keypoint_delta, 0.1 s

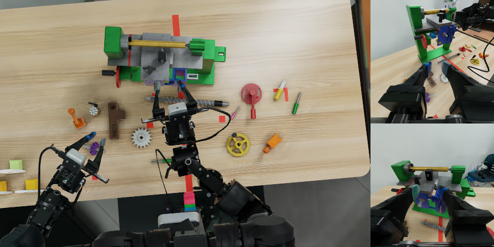R -42 1201 201, -22 7 97, 97 8 22, 40. L -222 1247 67, 51 27 82, 85 0 -52, 23. Camera 1470, 0 100 8, 100 0 0

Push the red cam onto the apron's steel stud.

R530505490518502506510508497 L500500500504500498497500502
